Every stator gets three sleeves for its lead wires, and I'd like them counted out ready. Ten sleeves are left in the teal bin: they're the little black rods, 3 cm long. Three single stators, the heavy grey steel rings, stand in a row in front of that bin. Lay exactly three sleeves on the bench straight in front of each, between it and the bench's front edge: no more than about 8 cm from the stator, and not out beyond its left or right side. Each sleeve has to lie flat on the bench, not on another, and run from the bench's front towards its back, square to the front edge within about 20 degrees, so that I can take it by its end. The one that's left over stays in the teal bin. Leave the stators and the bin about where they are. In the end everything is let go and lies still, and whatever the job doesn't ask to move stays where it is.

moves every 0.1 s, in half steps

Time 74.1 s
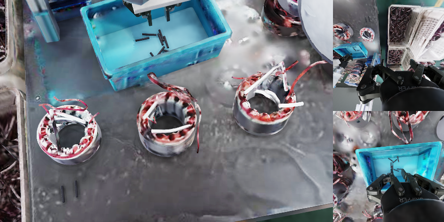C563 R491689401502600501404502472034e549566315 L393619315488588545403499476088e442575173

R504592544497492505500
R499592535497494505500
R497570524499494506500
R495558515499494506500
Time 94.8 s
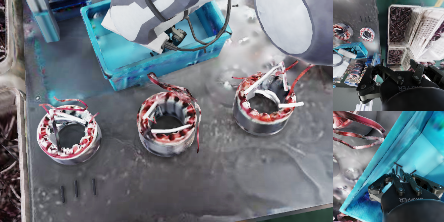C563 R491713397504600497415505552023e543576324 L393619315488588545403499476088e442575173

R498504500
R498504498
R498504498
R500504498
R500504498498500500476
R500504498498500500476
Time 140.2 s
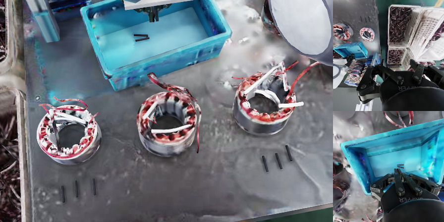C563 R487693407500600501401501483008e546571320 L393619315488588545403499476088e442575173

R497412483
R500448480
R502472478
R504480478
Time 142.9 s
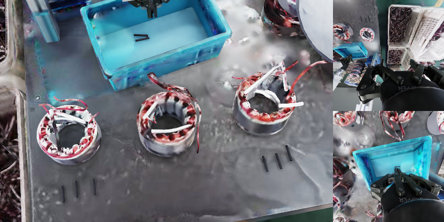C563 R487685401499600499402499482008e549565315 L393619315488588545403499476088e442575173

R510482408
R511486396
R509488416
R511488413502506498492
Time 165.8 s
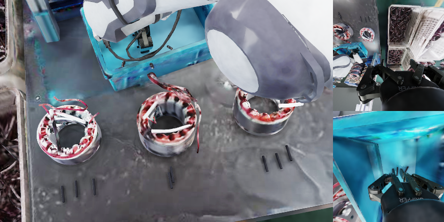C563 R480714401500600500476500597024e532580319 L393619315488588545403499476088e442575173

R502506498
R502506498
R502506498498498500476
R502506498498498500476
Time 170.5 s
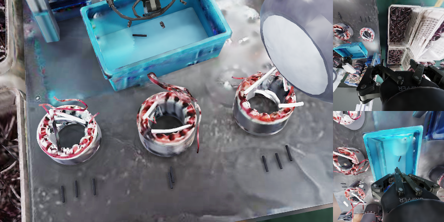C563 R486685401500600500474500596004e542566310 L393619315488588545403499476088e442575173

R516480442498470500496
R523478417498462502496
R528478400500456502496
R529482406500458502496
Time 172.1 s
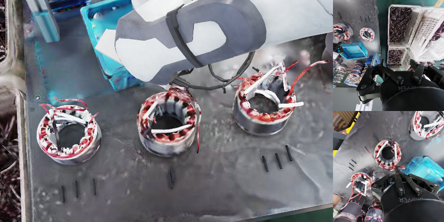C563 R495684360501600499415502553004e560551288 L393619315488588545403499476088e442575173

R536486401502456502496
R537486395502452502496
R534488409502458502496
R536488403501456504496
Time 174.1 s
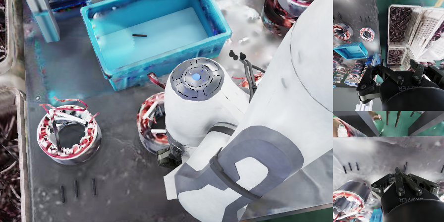C563 R506710324500600501401500483004e558551285 L393619315488588545403499476088e442575173

R503536495498494500496
R501522496
R501516494
R501510494
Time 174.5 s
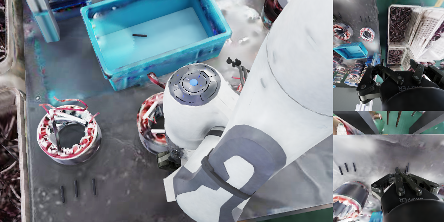C563 R506713324501600500401501483004e553553288 L393619315488588545403499476088e442575173

R504508493
R505506493498496502516
R506504491498496502516
R511476488498496502516
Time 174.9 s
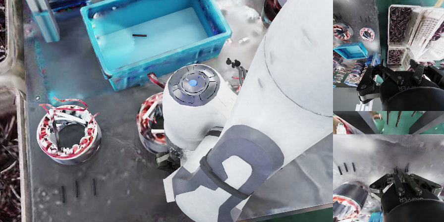C563 R505713324501600500402501482017e554553288 L393619315488588545403499476088e442575173

R518450483498496502506
R519406487500498502520
R518364489500498502520
R516332499500498502540
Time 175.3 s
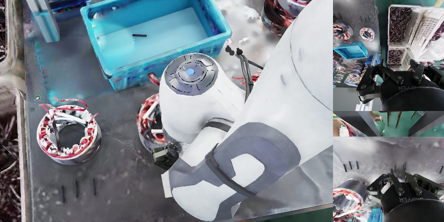C563 R505705324501600499402501482036e561550282 L393619315488588545403499476088e442575173

R518360500501498504540
R519360508501498504540
R520366522502498502538
R517360536500496500526
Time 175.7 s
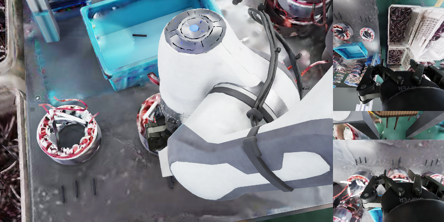C563 R504685326500600499402500483082e579548270 L393619315488588545403499476088e442575173

R516392534502496500512
R516430524
R521470508
R523492498
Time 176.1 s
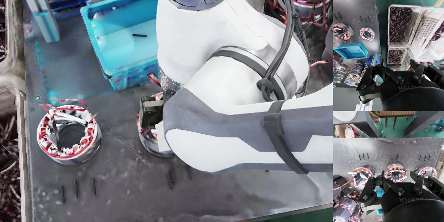C563 R504674330498600500401498483088e585549265 L393619315488588545403499476088e442575173

R523498498499496496500
R523498498499496496500
R520496500
R514494501
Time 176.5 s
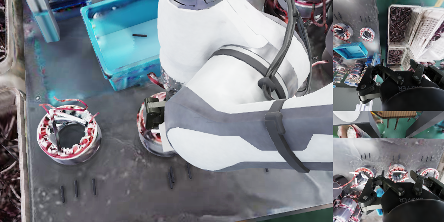C563 R506675330500600499402500482088e585549265 L393619315488588545403499476088e442575173

R508494500
R505494497
R503496496
R503498496
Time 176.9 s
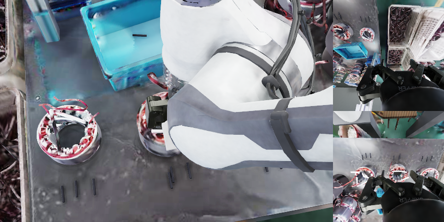C563 R506674330500600499402500481088e586549264 L393619315488588545403499476088e442575173

hold
hold
hold
hold
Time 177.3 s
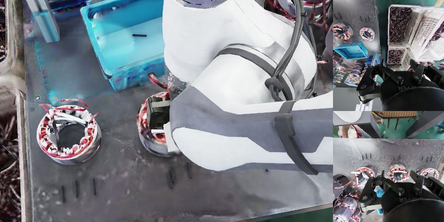C563 R507674329500600499402500481088e587549264 L393619315488588545403499476088e442575173

hold
hold
hold
hold
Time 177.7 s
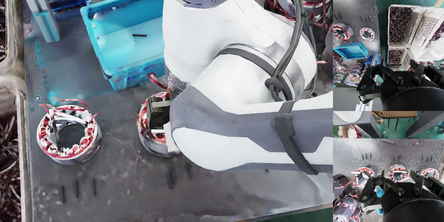C563 R507674329500600499402500481088e587549264 L393619315488588545403499476088e442575173

hold
hold
hold
hold
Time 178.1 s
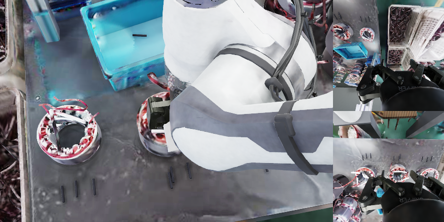C563 R507674329500600499402500481088e587549264 L393619315488588545403499476088e442575173

hold
hold
hold
hold
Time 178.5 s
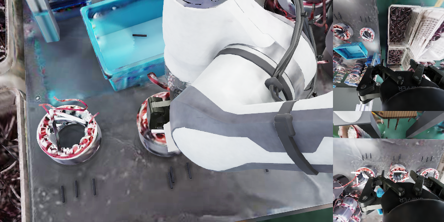C563 R507674329500600499402500481088e587549264 L393619315488588545403499476088e442575173

done
